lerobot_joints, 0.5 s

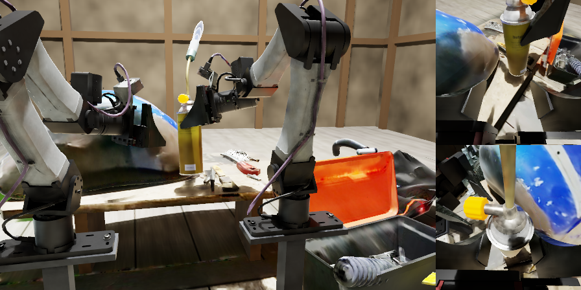R joints 6 77 42 7 -60 -15, 312 -54 191, 35 91 -23, 91 -39 -14, 66. L joints -15 56 16 28 39 6, 257 51 162, 57 -81 -16, -81 -58 2, 87. Camera -601 72 336, 95 -22 -22, -22 -97 1
{"right_j1.pos": 6.1, "right_j2.pos": 76.6, "right_j3.pos": 41.9, "right_j4.pos": 7.4, "right_j5.pos": -60.1, "right_j6.pos": -15.4, "right_grip.pos": 75, "left_j1.pos": -15.2, "left_j2.pos": 55.6, "left_j3.pos": 16.0, "left_j4.pos": 27.9, "left_j5.pos": 38.6, "left_j6.pos": 6.1, "left_grip.pos": 100}

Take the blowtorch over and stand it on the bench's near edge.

{"right_j1.pos": 9.5, "right_j2.pos": 72.4, "right_j3.pos": 39.3, "right_j4.pos": 14.9, "right_j5.pos": -59.0, "right_j6.pos": -14.4, "right_grip.pos": 29, "left_j1.pos": -17.2, "left_j2.pos": 59.5, "left_j3.pos": 13.4, "left_j4.pos": 38.1, "left_j5.pos": 40.5, "left_j6.pos": 4.8, "left_grip.pos": 100}
